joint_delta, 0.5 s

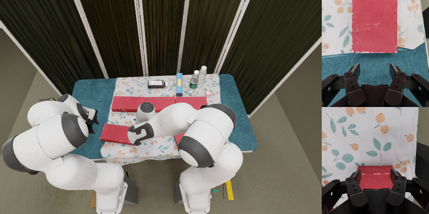R joints 20 1 28 -153 21 162 80, 305 89 97, 2 20 -98, -99 12 1, 60. L joints 0 -6 26 -156 -12 143 88, 343 385 99, -3 -20 -98, -99 13 1, 59. Camera -142 -38 1136, 53 -1 -85, -1 -100 0

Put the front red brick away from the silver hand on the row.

R513619474504430610534501 L471622494509338585627500
